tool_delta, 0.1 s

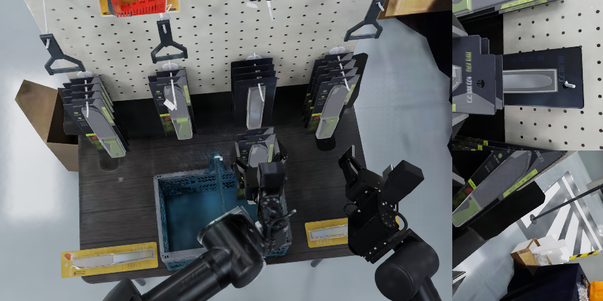R 301 1119 404, 16 46 87, 88 33 -34, 90. L 64 1128 437, -13 25 96, 99 1 13, 78. Camera 1412, 0 94 35, 100 0 0

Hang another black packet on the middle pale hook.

R500500500500500500501 L543499490500501499491
